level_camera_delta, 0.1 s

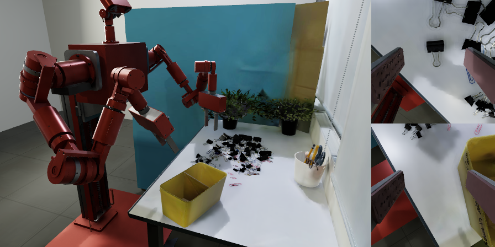R -59 372 793, 41 85 32, 62 0 -78, 69. L 131 452 1202, 0 100 -1, 56 -1 -83, 65. Camera 544, 0 34 94, 100 0 0

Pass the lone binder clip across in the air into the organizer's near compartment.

R520507554508487494491 L492518487501490500495
